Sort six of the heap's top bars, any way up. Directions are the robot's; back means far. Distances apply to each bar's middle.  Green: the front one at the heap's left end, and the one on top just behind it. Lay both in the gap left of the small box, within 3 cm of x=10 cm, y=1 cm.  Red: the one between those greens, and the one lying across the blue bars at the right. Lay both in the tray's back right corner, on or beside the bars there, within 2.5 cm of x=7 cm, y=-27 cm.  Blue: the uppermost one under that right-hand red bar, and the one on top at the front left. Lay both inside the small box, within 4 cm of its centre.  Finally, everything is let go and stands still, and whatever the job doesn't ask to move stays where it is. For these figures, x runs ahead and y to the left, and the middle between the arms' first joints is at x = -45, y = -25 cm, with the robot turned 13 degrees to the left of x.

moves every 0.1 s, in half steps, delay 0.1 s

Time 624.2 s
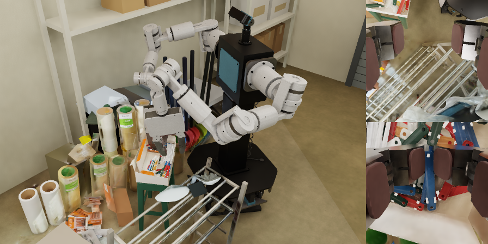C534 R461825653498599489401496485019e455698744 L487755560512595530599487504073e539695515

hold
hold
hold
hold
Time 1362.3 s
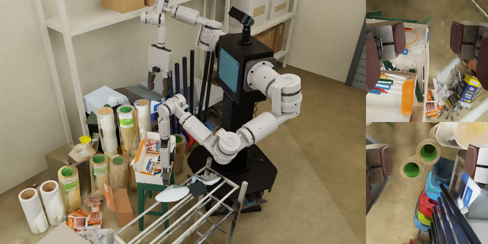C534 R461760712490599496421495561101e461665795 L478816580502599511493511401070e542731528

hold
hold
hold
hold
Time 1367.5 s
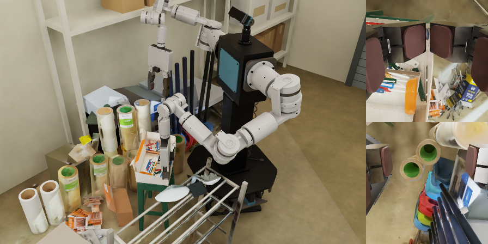C534 R461760712490599496421495561101e461665795 L478816581502599512493512401010e542734532

L500500500500500500507
hold
hold
hold
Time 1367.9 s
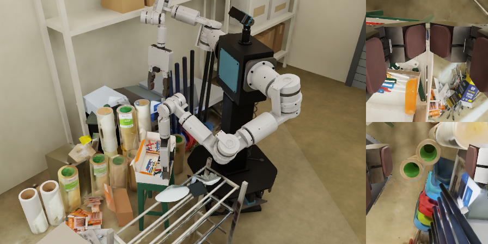C534 R461760712490599496421495561101e461665795 L478816581502599512493512401011e542734532

hold
L500500500500500500506
hold
hold
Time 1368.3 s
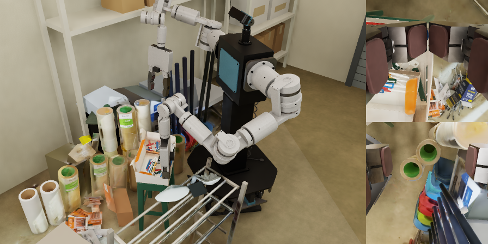C534 R461760712490599496421495561101e461665795 L478816581502599512493512401013e542734532

hold
hold
hold
hold
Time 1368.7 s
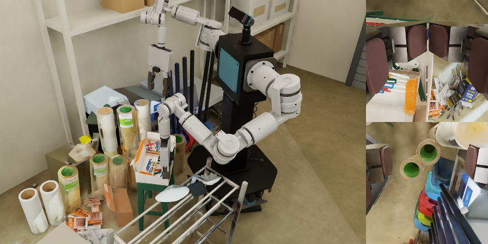C534 R461760712490599496421495561101e461665795 L478816581502599512493512401013e542734532

hold
hold
hold
hold
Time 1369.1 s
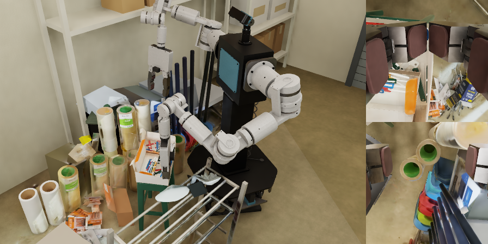C534 R461760712490599496421495561101e461665795 L478816581502599512493512401013e542734532

hold
hold
hold
hold
hold
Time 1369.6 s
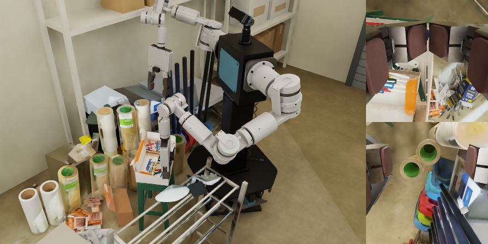C534 R461760712490599496421495561101e461665795 L478816581502599512493512401013e542734532

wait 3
L500498500
L499496498
L499490498
L500486500e499508512
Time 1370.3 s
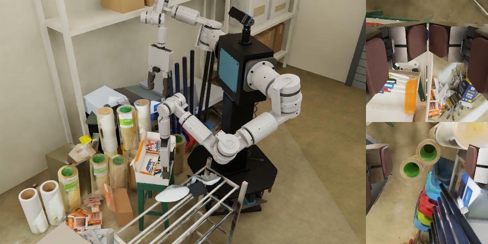C534 R461760712490599496421495561101e461665795 L478815581502599512493512401013e542734532

L498490501e499510512
L500500504
hold
hold
